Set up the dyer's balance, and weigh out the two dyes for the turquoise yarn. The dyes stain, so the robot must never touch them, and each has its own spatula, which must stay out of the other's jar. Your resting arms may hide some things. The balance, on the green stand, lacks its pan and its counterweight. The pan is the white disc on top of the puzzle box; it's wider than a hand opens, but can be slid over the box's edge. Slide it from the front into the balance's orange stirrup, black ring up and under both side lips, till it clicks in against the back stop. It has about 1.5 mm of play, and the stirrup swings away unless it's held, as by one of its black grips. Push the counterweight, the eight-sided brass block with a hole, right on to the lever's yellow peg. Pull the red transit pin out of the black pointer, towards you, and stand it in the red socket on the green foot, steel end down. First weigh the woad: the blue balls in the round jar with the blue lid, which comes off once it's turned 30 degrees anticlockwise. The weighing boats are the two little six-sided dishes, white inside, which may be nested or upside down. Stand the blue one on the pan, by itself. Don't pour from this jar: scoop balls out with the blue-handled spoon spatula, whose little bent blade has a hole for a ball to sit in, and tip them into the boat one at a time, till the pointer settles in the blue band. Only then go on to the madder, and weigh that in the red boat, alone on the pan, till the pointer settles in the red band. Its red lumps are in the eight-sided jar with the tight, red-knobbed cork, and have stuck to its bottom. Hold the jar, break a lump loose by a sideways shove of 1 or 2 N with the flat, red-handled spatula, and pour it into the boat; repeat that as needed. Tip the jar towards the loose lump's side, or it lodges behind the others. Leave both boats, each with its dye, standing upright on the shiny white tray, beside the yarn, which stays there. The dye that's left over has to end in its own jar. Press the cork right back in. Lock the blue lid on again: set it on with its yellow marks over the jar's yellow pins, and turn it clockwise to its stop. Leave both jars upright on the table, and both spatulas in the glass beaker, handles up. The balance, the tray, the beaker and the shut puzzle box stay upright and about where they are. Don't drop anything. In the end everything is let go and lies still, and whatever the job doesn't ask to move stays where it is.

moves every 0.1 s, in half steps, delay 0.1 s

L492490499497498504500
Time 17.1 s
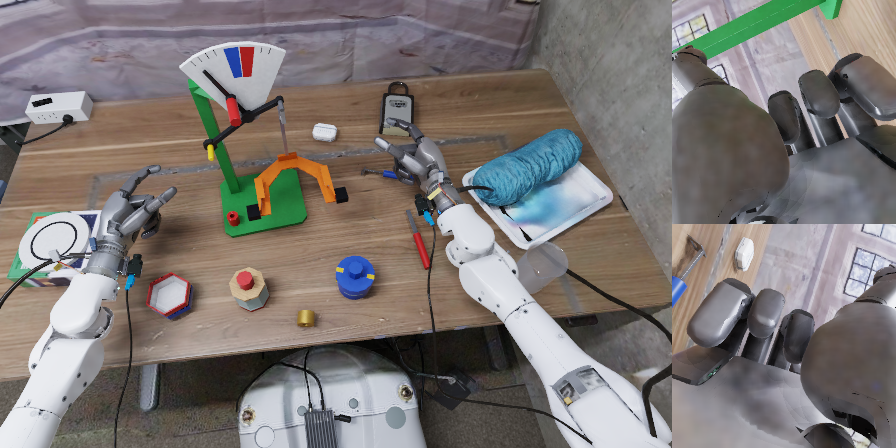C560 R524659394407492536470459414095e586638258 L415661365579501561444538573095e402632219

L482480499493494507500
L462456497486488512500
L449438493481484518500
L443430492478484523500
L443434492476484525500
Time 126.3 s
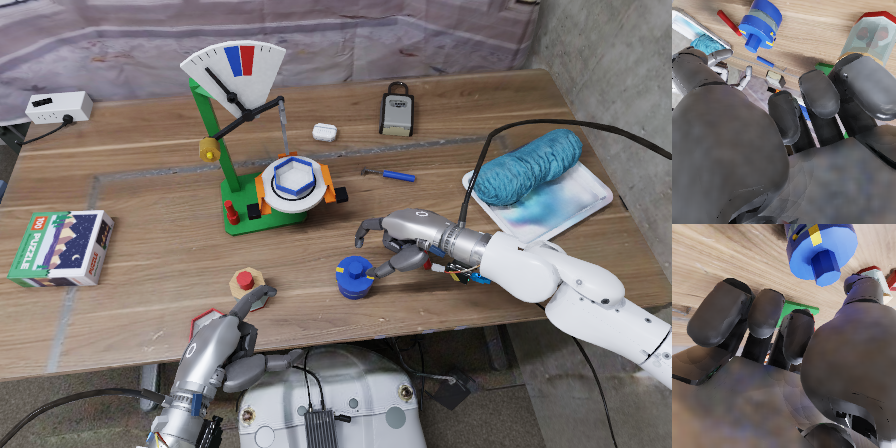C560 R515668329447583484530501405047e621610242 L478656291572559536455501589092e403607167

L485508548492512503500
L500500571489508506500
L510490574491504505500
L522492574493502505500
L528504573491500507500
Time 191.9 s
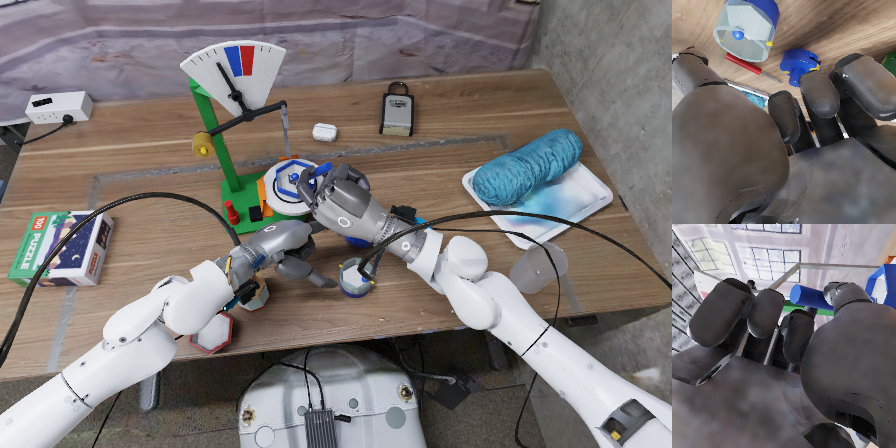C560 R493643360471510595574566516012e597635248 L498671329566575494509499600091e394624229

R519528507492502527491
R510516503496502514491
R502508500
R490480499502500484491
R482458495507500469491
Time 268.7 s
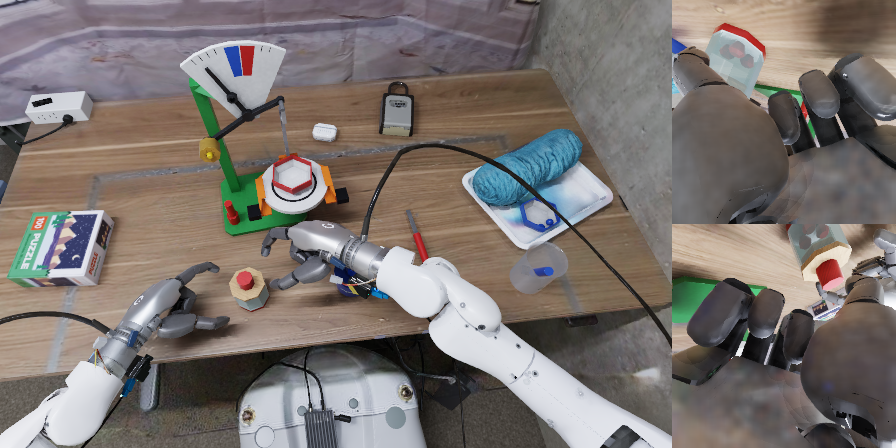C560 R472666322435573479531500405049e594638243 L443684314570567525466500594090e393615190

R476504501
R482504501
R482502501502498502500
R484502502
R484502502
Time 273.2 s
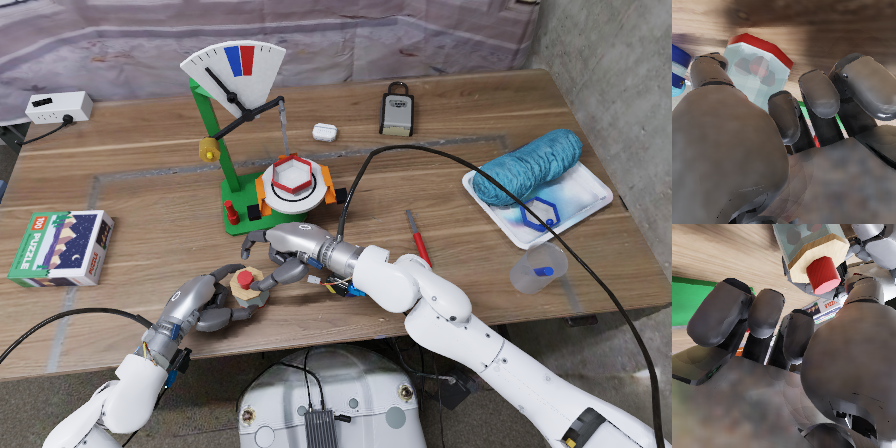C560 R462669322435572476536501407049e587641248 L456690319569567527464500593059e399624193

R486516498
R485518494
R488516496500498500500
R490512497
R494508499
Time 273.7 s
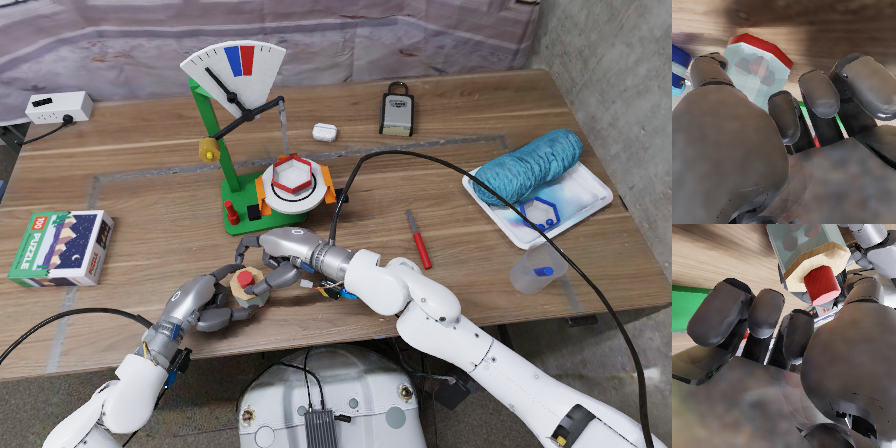C560 R459673322435572475537501407049e585641249 L456690319569567527464500593059e399624193

R492508497
R492510497
R492512497
R496506497500498500460
R498502498500500500460
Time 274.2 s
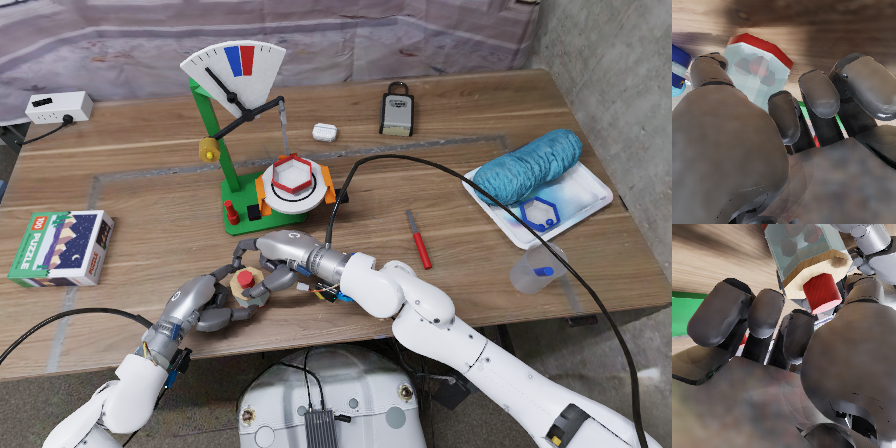C560 R458675321435572475537501407037e584642249 L456690319569567527463500593059e399624193

R502500502500500500478
R501500504500500500478
R502500502500500500478
hold
hold
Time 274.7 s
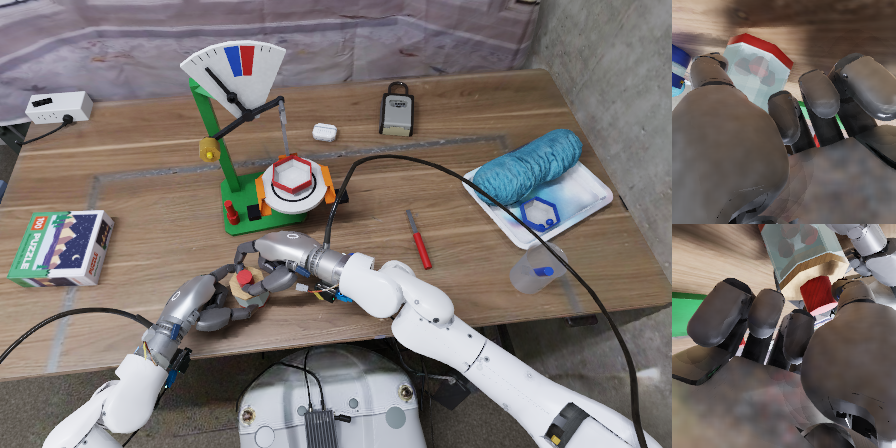C560 R457675321436572474538501407025e584642250 L456690319569567527463500593059e399624193

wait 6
R502498502
R502494502
R502486502
R500478502
R500470502
R498462502 L496504501
R502448502 L496504501
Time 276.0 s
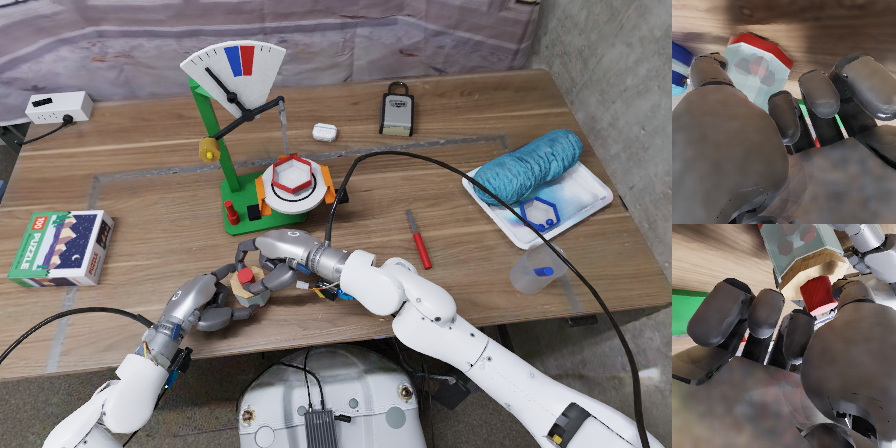C560 R458672321436573474537500407025e585641249 L456689319570566527464500593059e399624193

R506444499500502500490 L498500502
R533450499500506500490
R553458496502508502490
R563472495500510500490
R563474495500510500490
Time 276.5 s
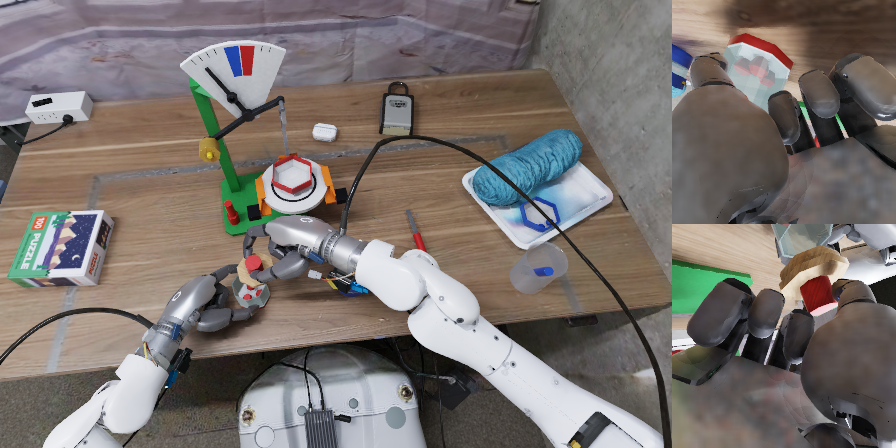C560 R465661322434572478533501406025e590640246 L456690319570567527464500593059e399624193

R566472493500510500490
R570474494500510500490
R547482495500506500490
R549484499500508500490
R559480500498512502490
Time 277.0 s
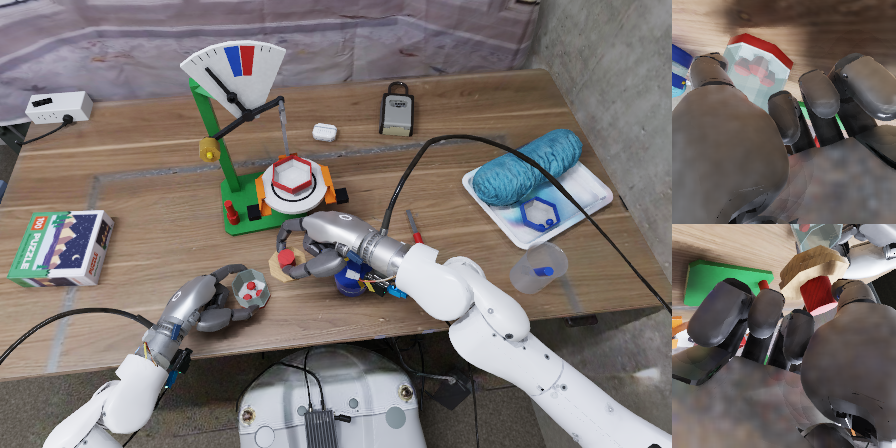C560 R480655322433572484525502403025e599635238 L456690319570567527464500593059e399624193

R570478502498514500490
R573486511500516500490
R572490516500518500490
R568496518500518500490
R563502523500520500490
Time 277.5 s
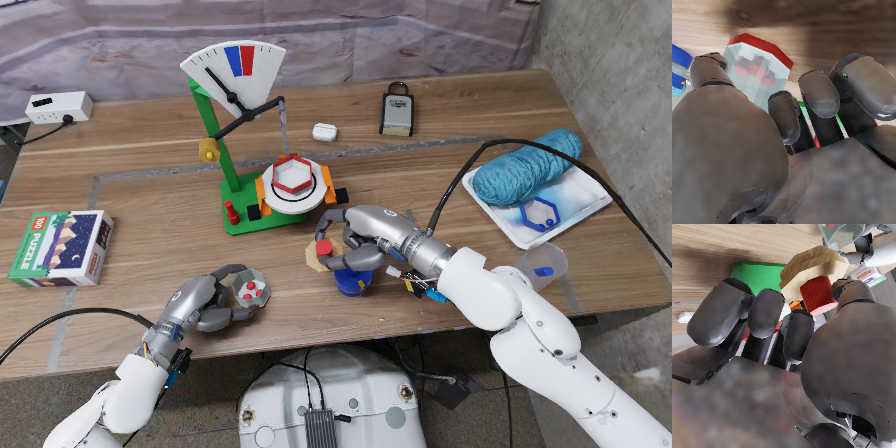C560 R497651325431572493512501401025e606631228 L456690319570567527464500593059e399624193

R562510531500522500490e510486469
R562512533498524500490e506490473
R557518539498524500490
R550524544500524502490
R546526543500524502490
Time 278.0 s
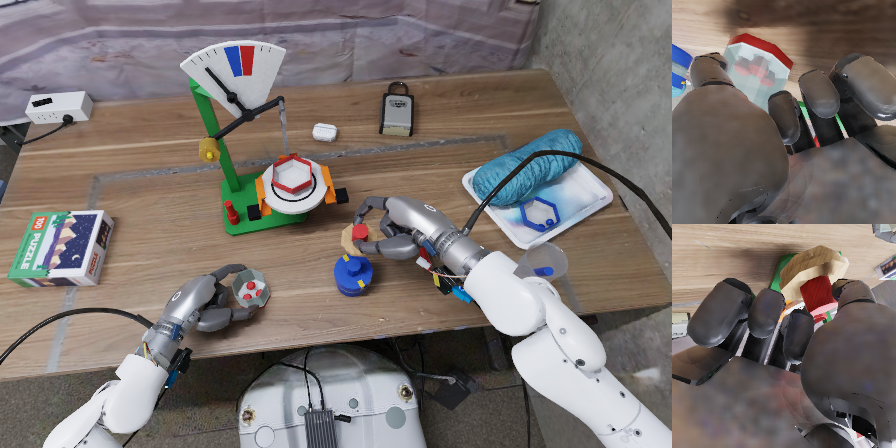C560 R512653334431572507491502400025e607629222 L456690319569567527464500593059e399624193

R536536546498524500490
R525540550498522500490
R514536542498518502490
R500538542500516502490
R489546547500516500490
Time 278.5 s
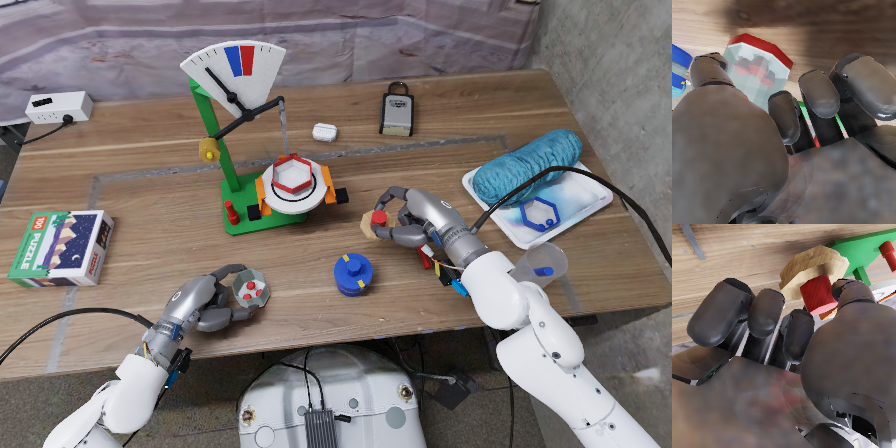C560 R520661346434572521472502404025e601634222 L456690319569567527464500593059e399624193

R486546542500514500490
R478546541500512502490
R473550545500512502490
R471552544498512502490
R474548539500510502490
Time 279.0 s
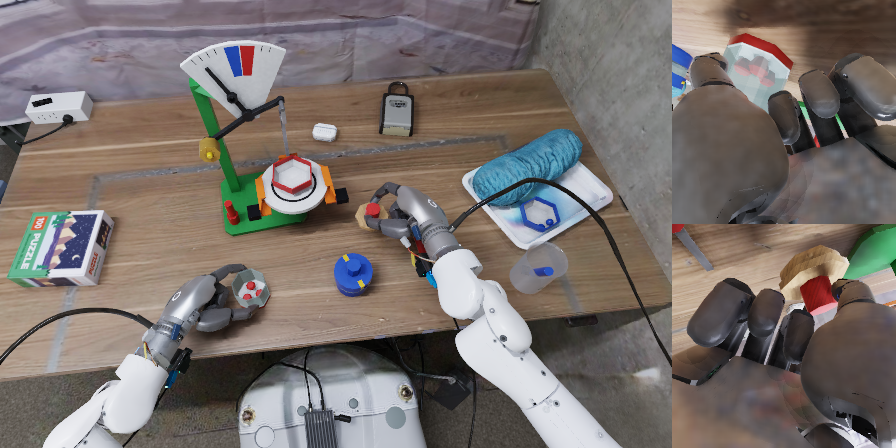C560 R518673358437572529459502409025e591640229 L456690319569567527464500593059e399624193

R477544533500508502490
R480540525500506500490
R484522516
R487518508
R489520506500500502490
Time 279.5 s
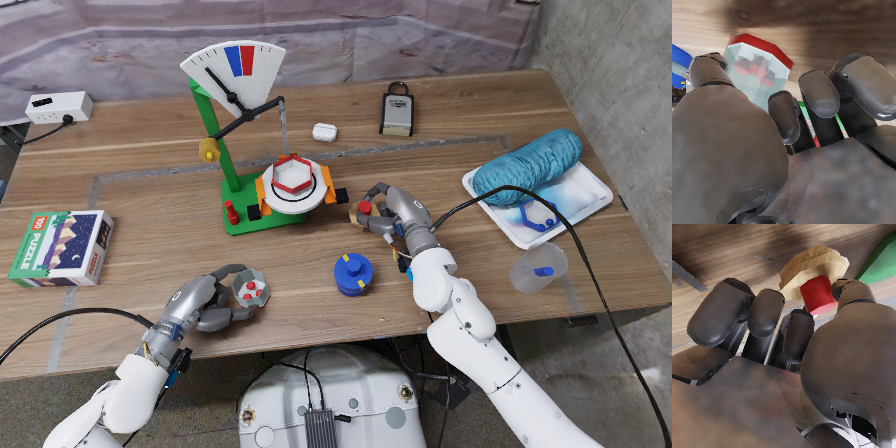C560 R515682365439572533454502411025e584644234 L456690319569567527464500593059e399624193

R489524505
R490518503500500500490
R492514501
R492514499
R492516497
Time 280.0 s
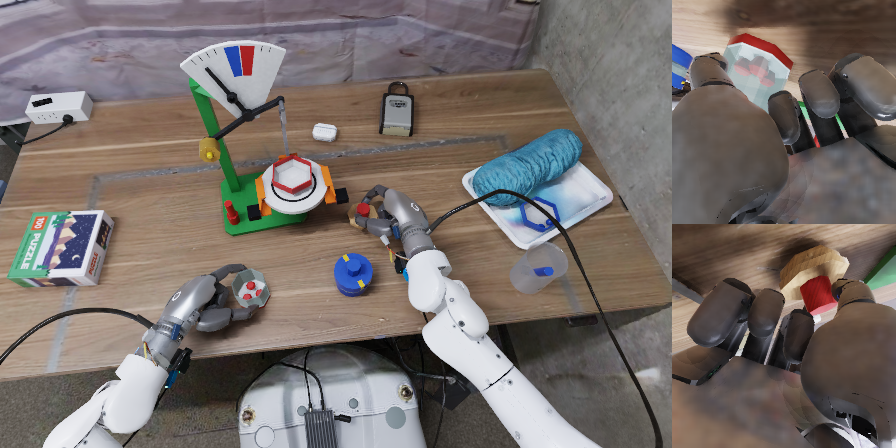C560 R515686366440572534453502412025e582644235 L456690319569567527464500593059e399624193

R492516497
R492512497
R492506499498500502507
R492504499
R492502497500498502523
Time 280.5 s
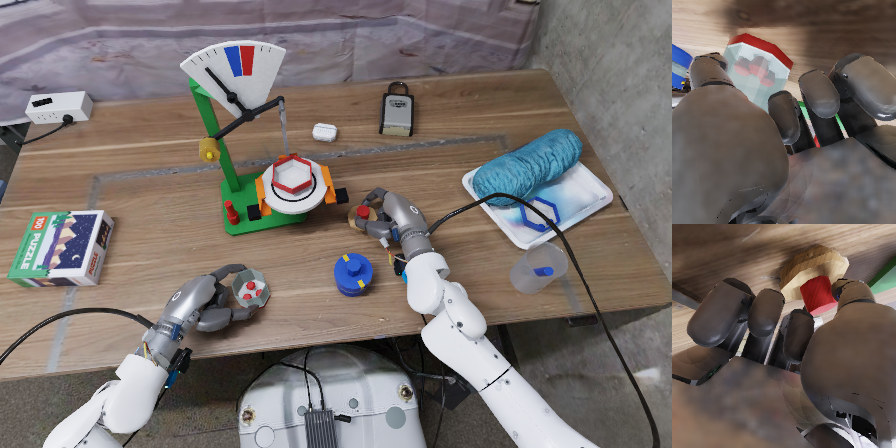C560 R515688366440572534452502412025e582644235 L456690319569567527464500593059e399624193

R491502495500498502523
R495504495500500500513
R497504495
R493504495
R493504495
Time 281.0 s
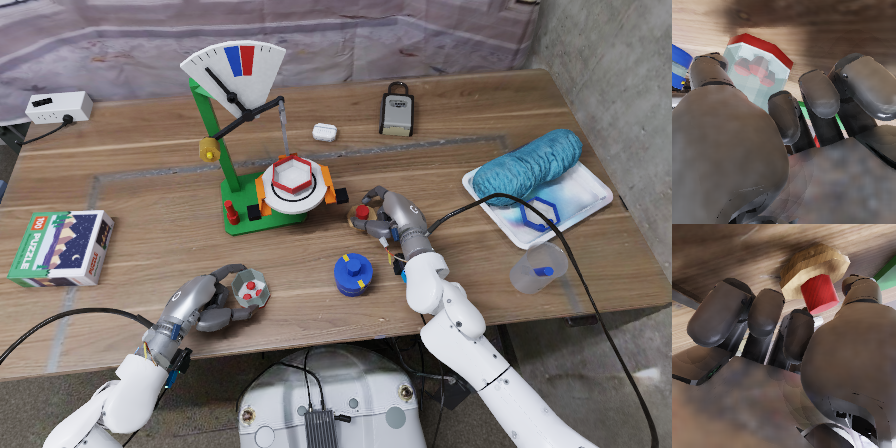C560 R515688366440572535452502412042e581645235 L456690319569567527464500593059e399624193

R493504495
R493504495
R493504495
R495502495
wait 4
R498488500
R496474499
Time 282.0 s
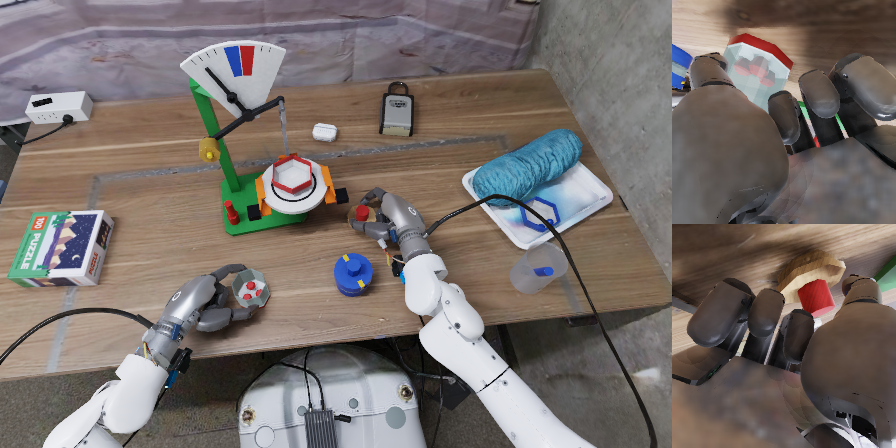C560 R514689366440572534452502412042e581645235 L456690319569567527464500593059e399624193

R498452502
R500436502
R508450499507490491500
R515470496512482484500
R525496492515478478500
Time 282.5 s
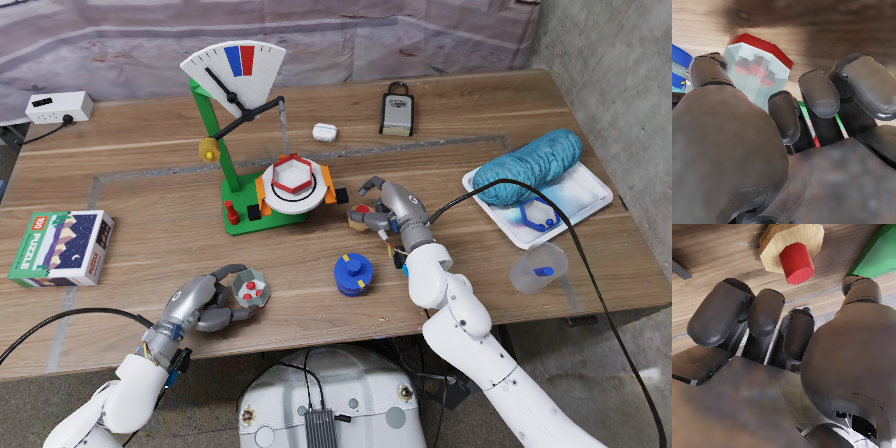C560 R513678365440573533457506410042e585643235 L456690319569567527464500593059e399624193

R526502490518476476500
R528508488518474474500
R528510488518474474500
R528508490520474475500
R528510490520476475500
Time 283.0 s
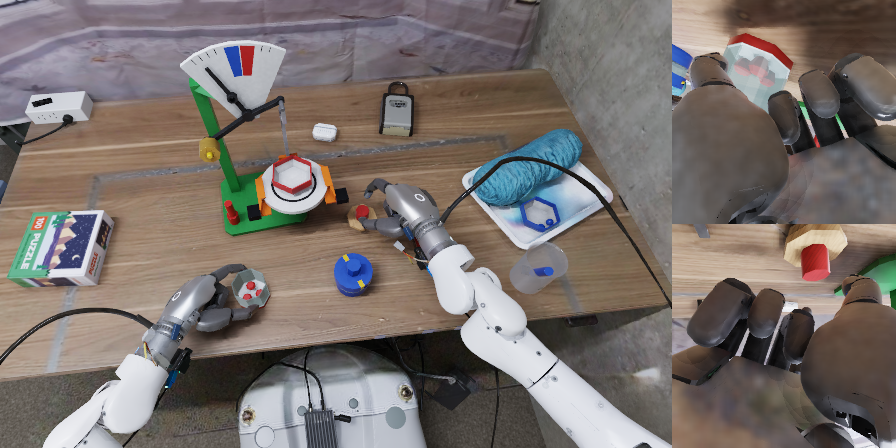C560 R518678362448579533481527406042e598636237 L456690319569567527464500593059e399624193

R528510490518476472500
R528508490518474472500
R526506490518474474500
R525506492518474474500
R523506491518474474500
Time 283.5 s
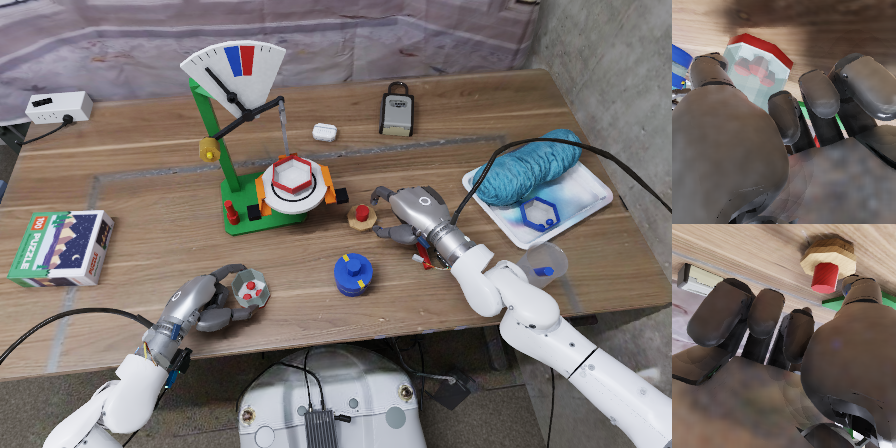C560 R523680359459584536510543410042e609627240 L456690319569567527464500593059e399624193

R525506494520476475500
R525504492520476475496
R523506491518474474500
R523504491518474474500
R525504494520474475500
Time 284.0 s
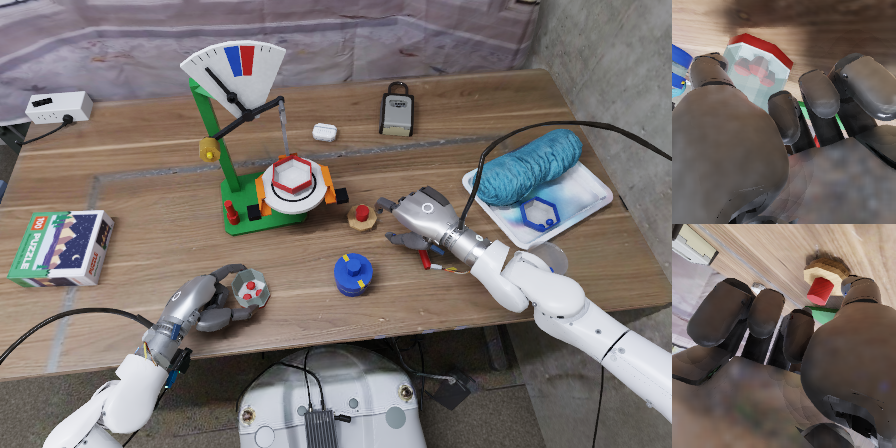C560 R528681356468585541539551423041e615619245 L456690319569567527464500593059e399624193

R525504492520474475500
R525504494518474474500
R523504493518474474495
R523502493520476475495
R523504491520476475500
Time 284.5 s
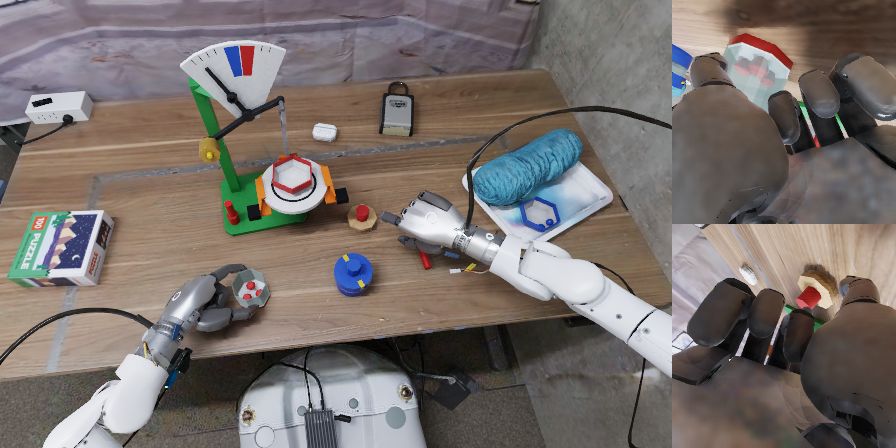C560 R533682353476584549565551444036e619611249 L456690319569567527464500593059e399624193

R523504491518474476500
R522502491518474476500
R525502495520474475500
R521502493520474475500
R520500491518474474500
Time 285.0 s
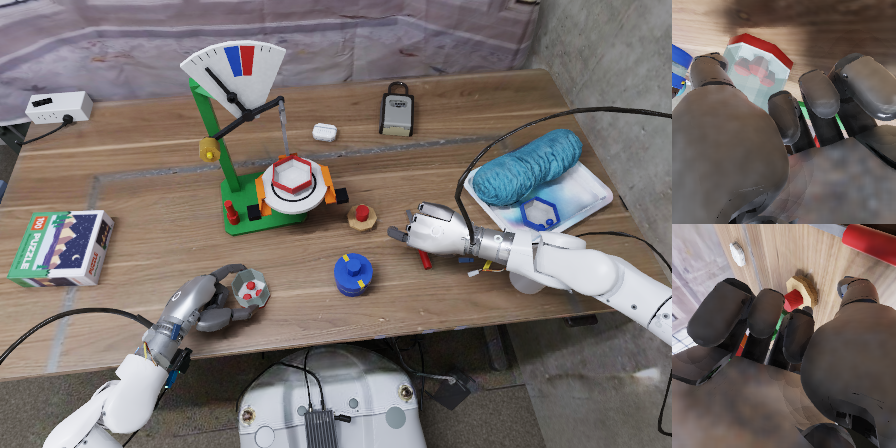C560 R538684350482580558585542469035e622605252 L456690319569567527464500593059e399624193

R520500491518474476500e504490499
R522500491520474477500e503494496
R521500493520476477500
R522500491520474475500
R520498491520474477500
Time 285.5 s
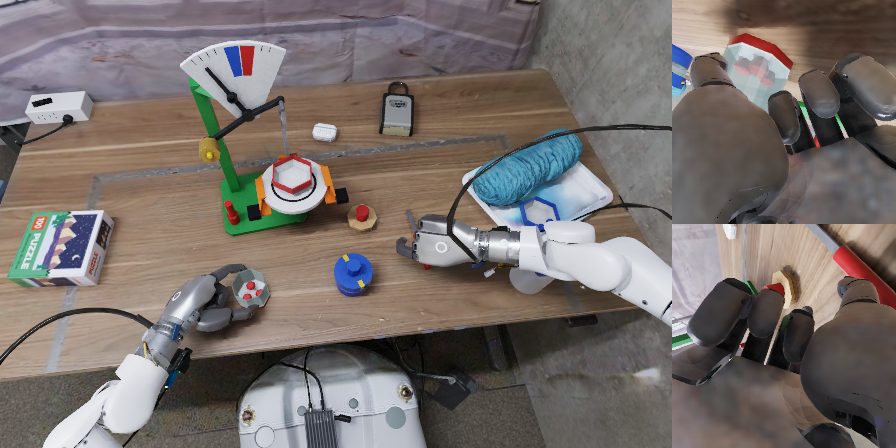C560 R543685346484573566597525496035e623602253 L456690319569567527464500593059e399624193

R517498494517478480500e503494494
R511500495512484486500e501504490
R509498495510488487500
R511498495510486485500
R511498494512484486500
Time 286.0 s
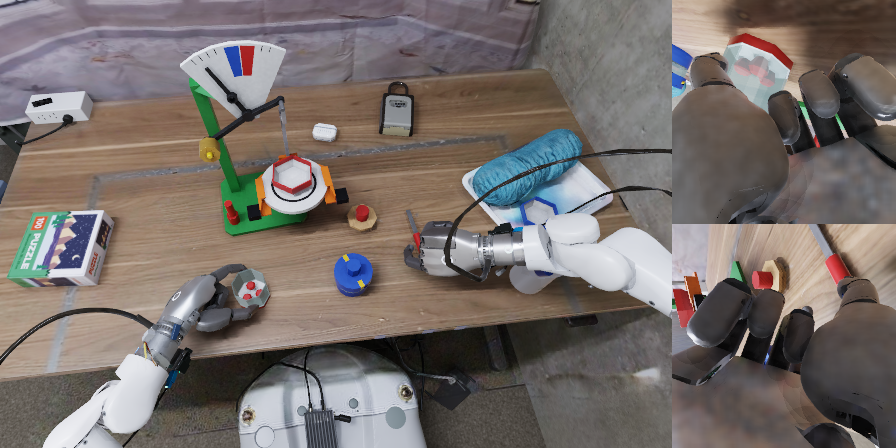C560 R547686344484568572599509514035e624600252 L456690319569567527464500593059e399624193

R509498495510486489500e499510490
R507500495507490491500e498518486
R504498501505496497500
R499496504
R500496502
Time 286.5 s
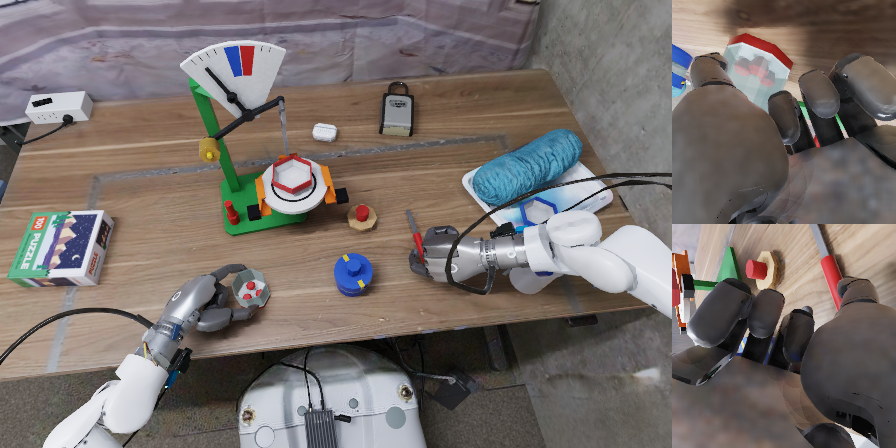C560 R548686343483565574597500523035e624600251 L456690319569567527464500593059e399624193

R502498502
R502498502
R501498504
R501498504
R501498504
R502498502
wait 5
R501504504
R499510506
R497508506
R497510506e491528495
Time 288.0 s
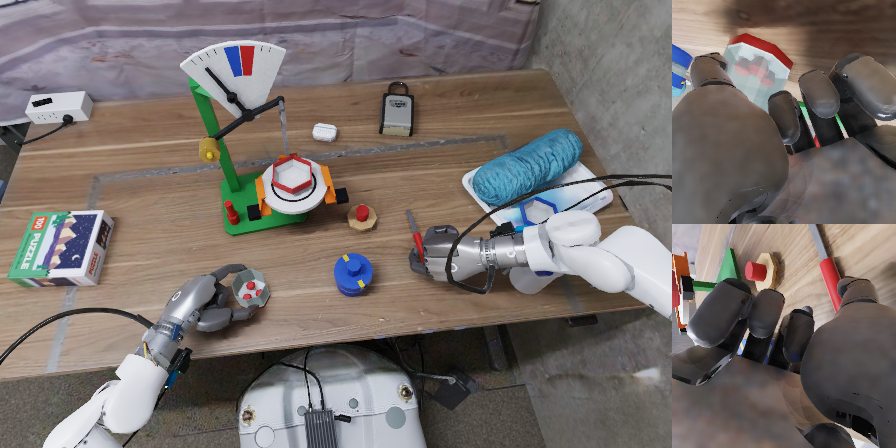C560 R548687344483564575597500523035e623602251 L456690319569567527464500593059e399624193

R497512506e489532494
R499512508500502498500
R499512508
R497512510
R497510506
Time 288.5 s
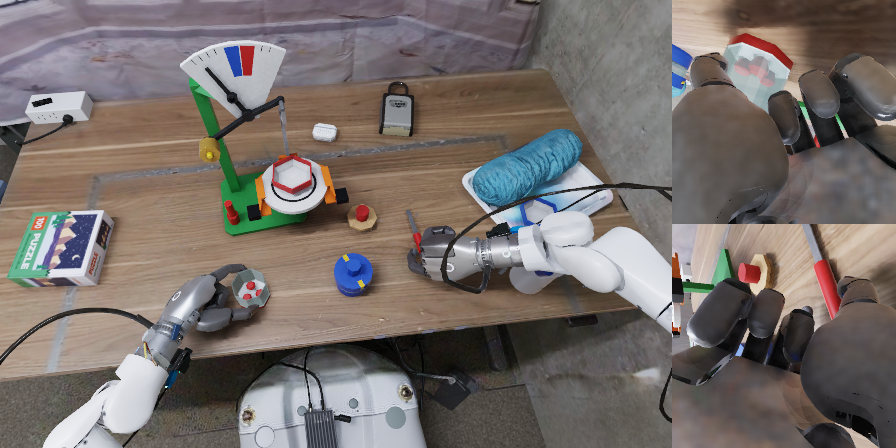C560 R548690345484564575597499522035e622606250 L456690319569567527464500593059e399624193

R497510504
R497512504
R497512504
R498514502
R498514502
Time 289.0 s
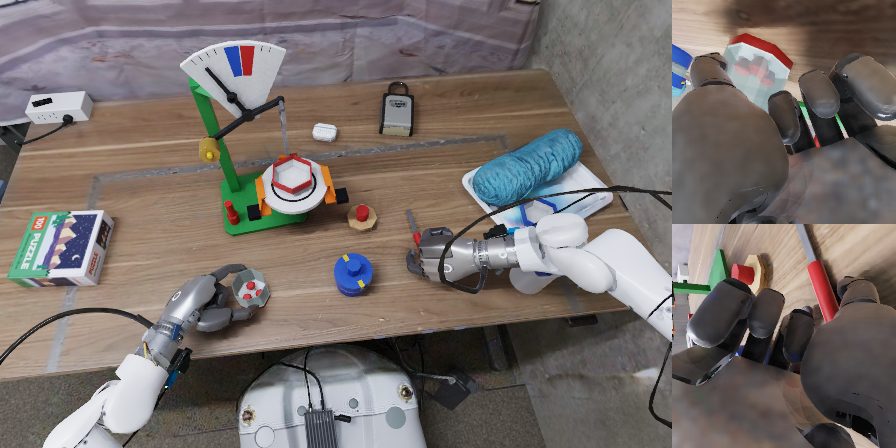C560 R548693346484565575598499522035e620608251 L456690319569567527464500593059e399624193

R496514499
R496514499
R500500500
R500500500
hold
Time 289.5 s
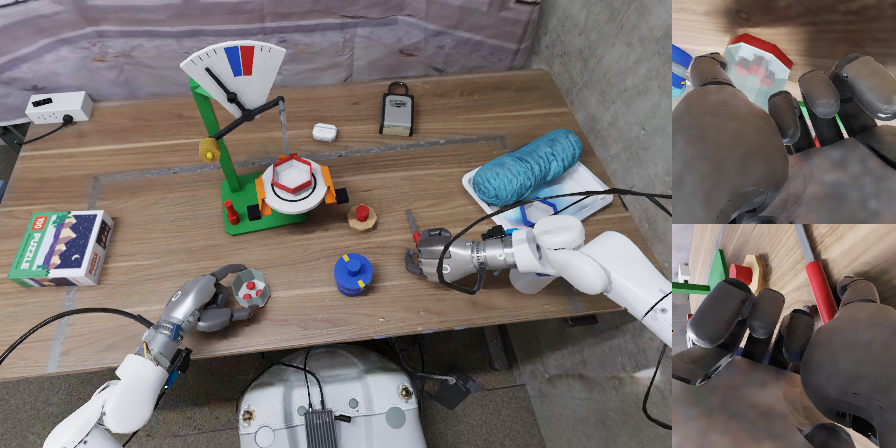C560 R548694347483564575597499522035e620610251 L456690319569567527464500593059e399624193

hold
hold
R498502500502500500496
hold
R498504498500500500487
R498504498500500500489
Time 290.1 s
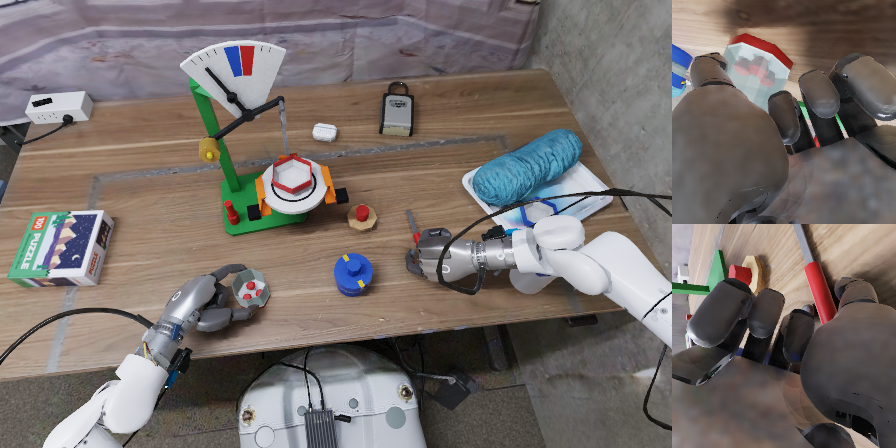C560 R548694347484564575598499522027e620610251 L456690319569567527464500593059e399624193

R498506498500500500486
R498506500500500502491
R500506500500500502490
R500506498498500500490
R502506498498500498491
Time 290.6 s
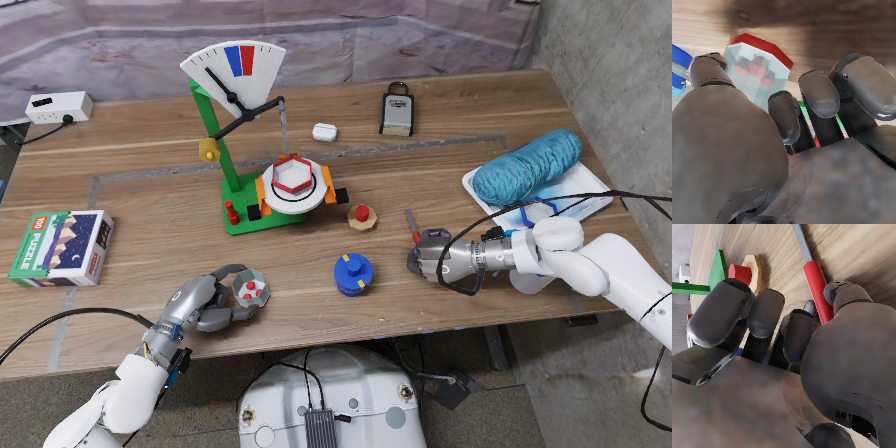C560 R548695347483564575598500522012e619610251 L456690319569567527464500593059e399624193

R502506498
R502506498
R503506496
R503506496
R503504496
R503504496
R501506496
R501506496
R503504496
R503504496
R501506496
R501506496
R503504496
R503504496
R501506496
R501506496
R503504496
R503504496
R501506496
R501506496
R503504496
R503504496
R501506496
R501506496
R503504496
R503504496
R501496496
R501486496
R501462496
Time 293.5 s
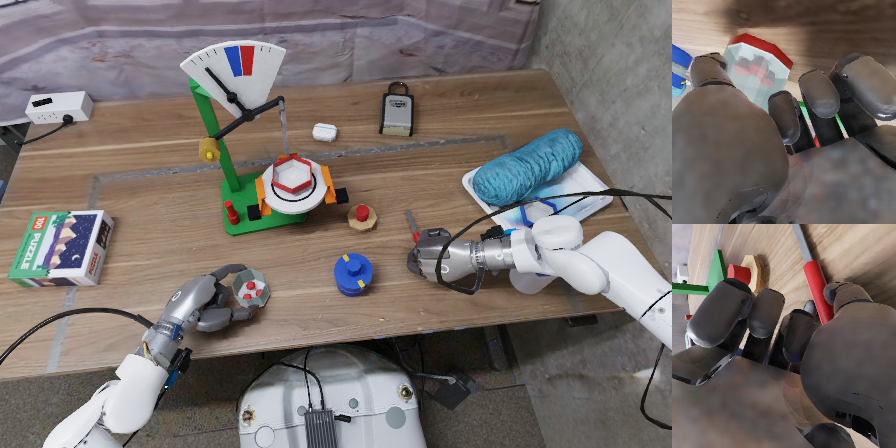C560 R548694347484564575598499522012e620609251 L456690319569567527464500593059e399624193

R498438498
R486420486493502503491
R474416472485506504491
R458408458479508505491
R451404448475510506491e505492495
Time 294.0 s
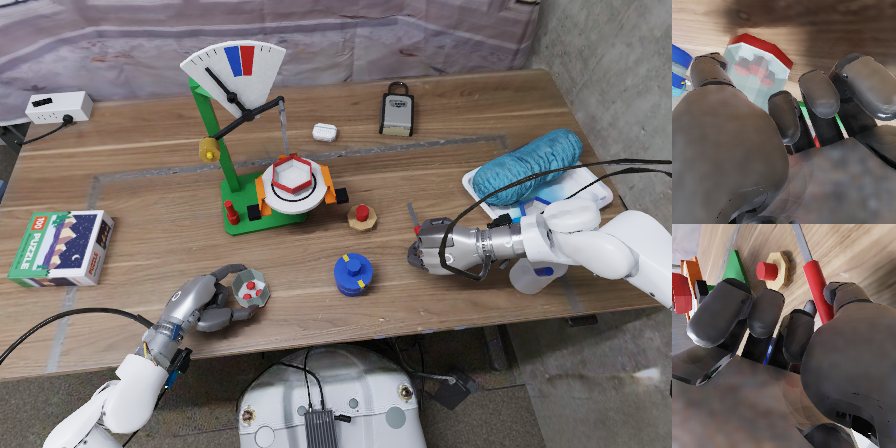C560 R545679342485570570598503518012e623602251 L456690319569567527464500593059e399624193

R445402444475510506491e496514499
R443400447475510508491
R440404453473510508491
R439410459473512508491
R435424462473512508491
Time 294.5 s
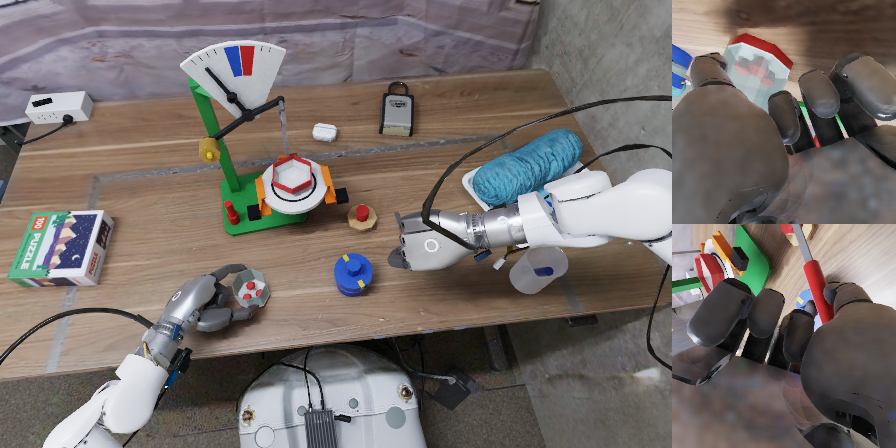C560 R532658328488585551599511505012e622601254 L456690319569567527464500593059e399624193

R433436462470512510491
R434452468469512508491
R435462473469512508491
R454476481479508505491
R452478483477508507491
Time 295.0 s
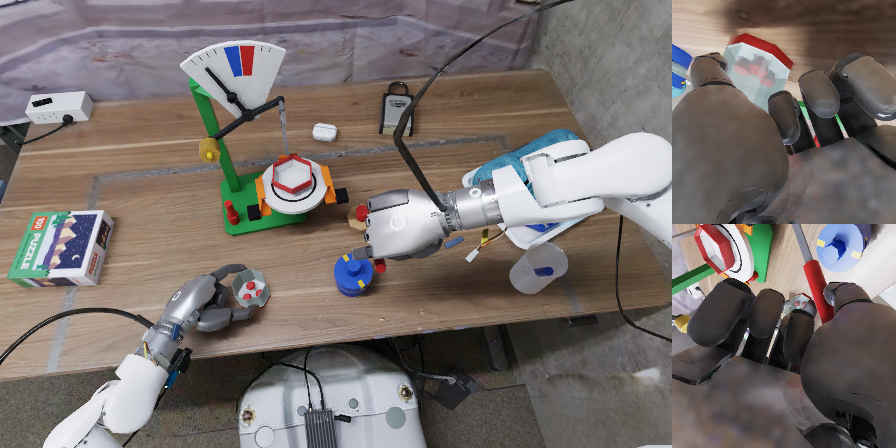C560 R517645320487595529598517490012e620598265 L456690319569567527464500593059e399624193

R440476479471512508491e473526534
R452480485477508507491e476526527
R450482485477508507491
R440478483471512506491
R450480483479508507491
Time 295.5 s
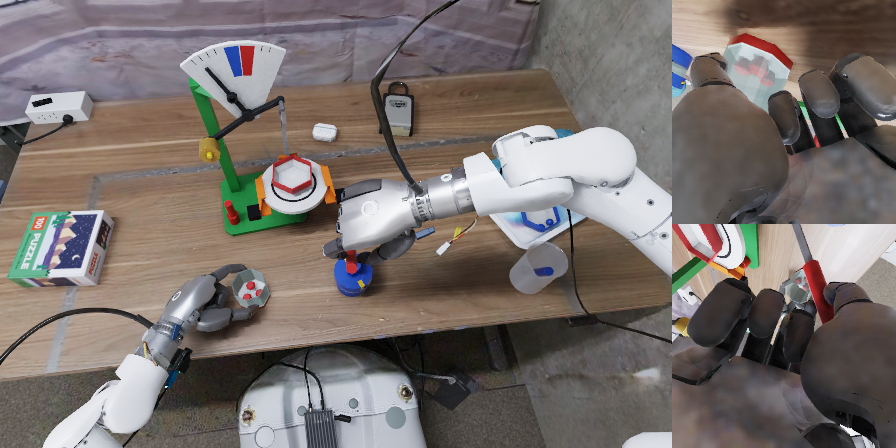C560 R505641316484598509596517478012e616602271 L456690319569567527464500593059e399624193

R448482482479508507491
R440484483471512506491
R450486485477508507491
R447494488477508507491
R436500493471514508491
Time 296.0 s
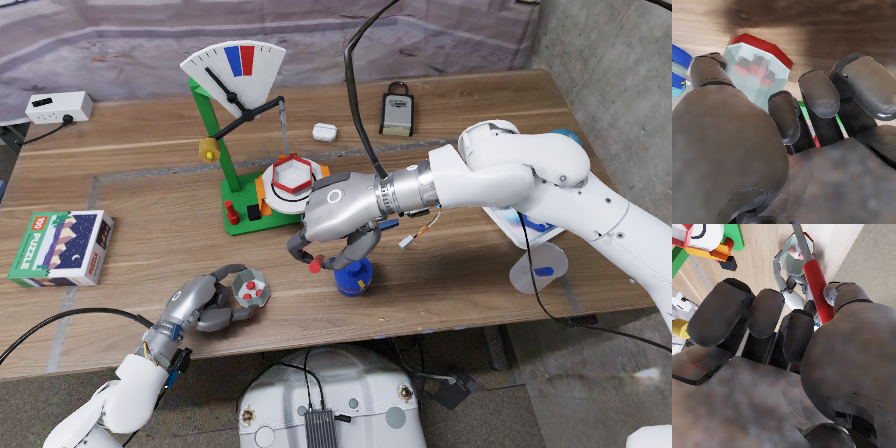C560 R493638313479597490593516466012e609607276 L456690319569567527464500593059e399624193

R451500493477510505491
R452510497477508505491
R441516506473512506491
R449518503477510505491
R451524503477508505491
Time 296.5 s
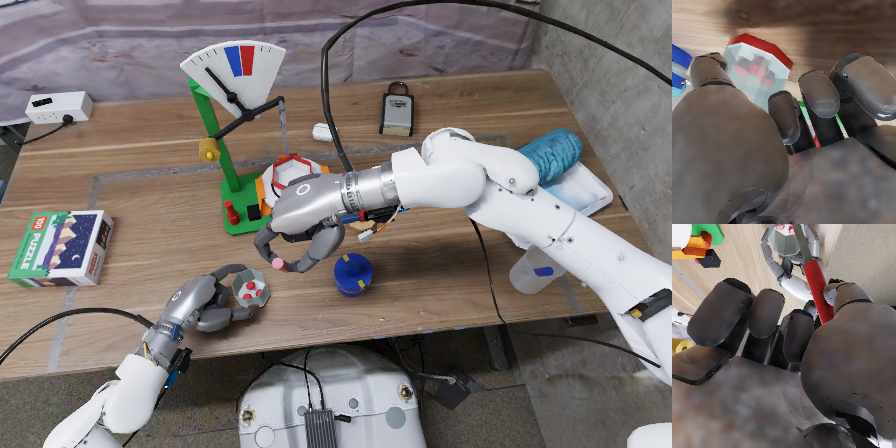C560 R479640313473592472588512454012e601615279 L456690319569567527464500593059e399624193

R446530510475510506491
R448532511475510506491
R454530510479508505491
R460526508481508503491
R467522507485506504491
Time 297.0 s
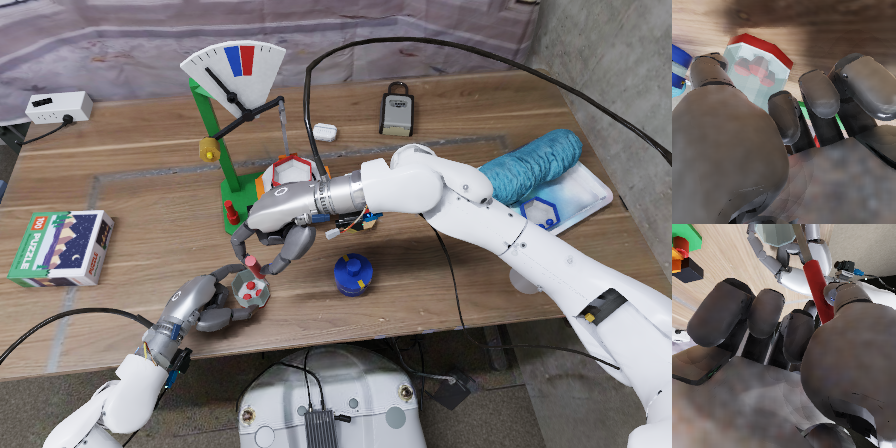C560 R468647315467584458584506446012e592621281 L456690319569567527464500593059e399624193

R473516506487506504491
R479514505490504503491
R483512504492504503491
R485510504494502501491
R488508502494502501491
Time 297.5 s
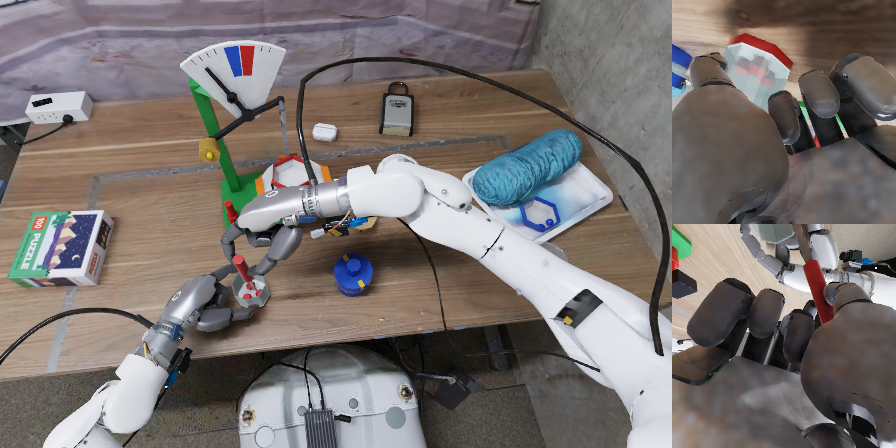C560 R463651316463580452582503442012e587624281 L456690319569567527464500593059e399624193

R488508502494502501491
R487508504493504503491
R487506504496504501491
R494504501
hold
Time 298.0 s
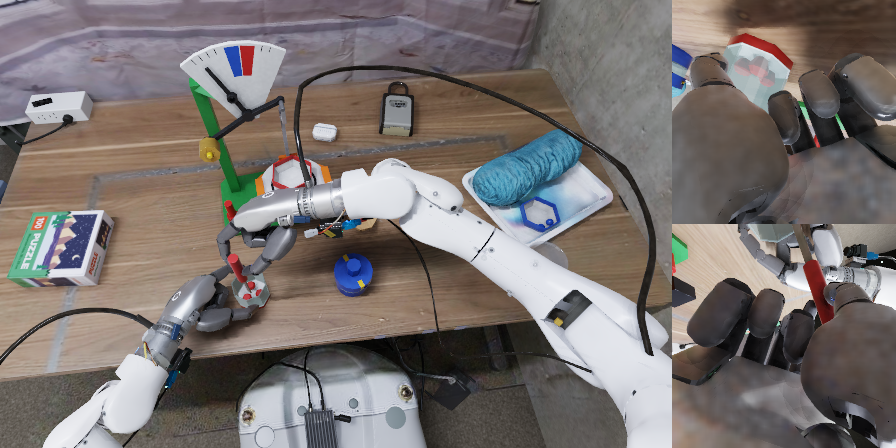C560 R460653317461577450580501440012e585625281 L456690319569567527464500593059e399624193

hold
hold
R498506500
R500510500
R502526500
R504536501
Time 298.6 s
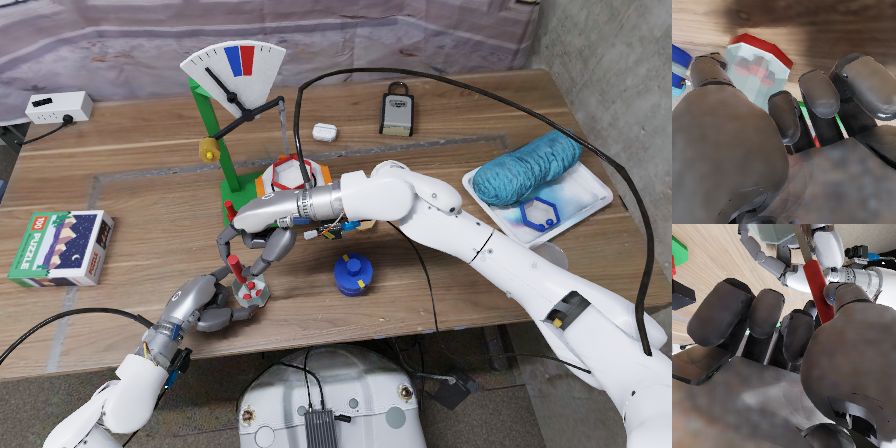C560 R460655317461577450580501440012e584626281 L456690319569567527464500593059e399624193

R504542501
R502538500
R500532500
R500526498
R500522498
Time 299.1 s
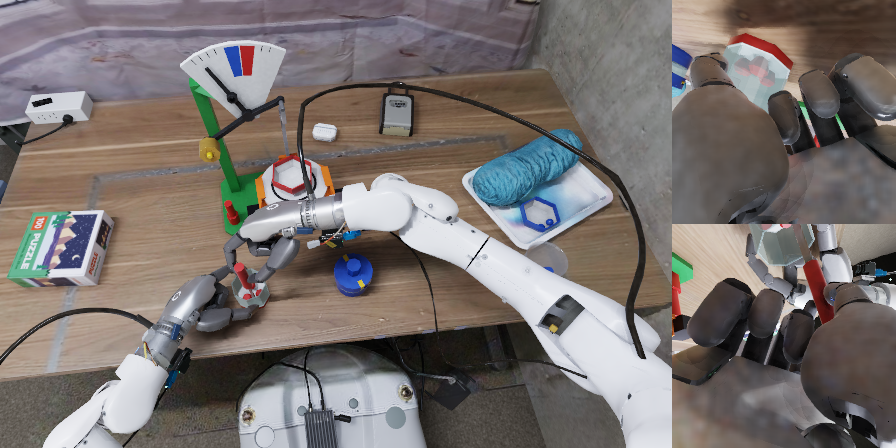C560 R461663317461577450580501440012e583627280 L456690319569567527464500593059e399624193

R500520498
R500518502
R501514504
R503508507
R503500510
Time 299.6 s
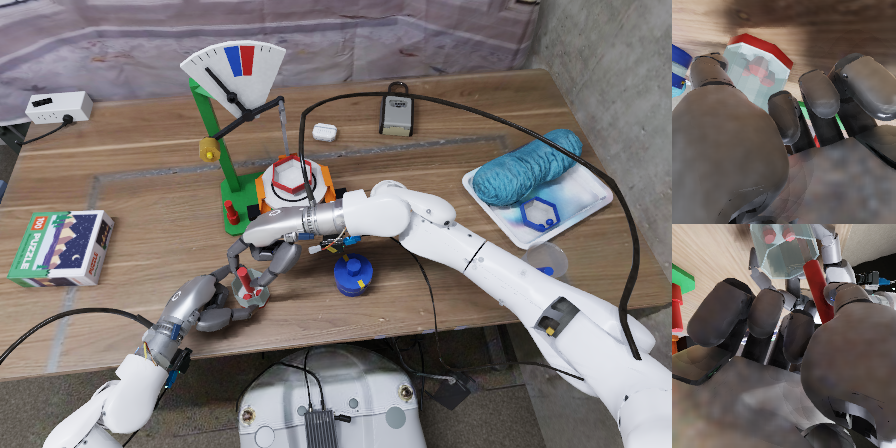C560 R461667317461577449580501440012e582628280 L456690319569567527464500593059e399624193

R502498514
R504496515
R504498513
R504498515
R501496508
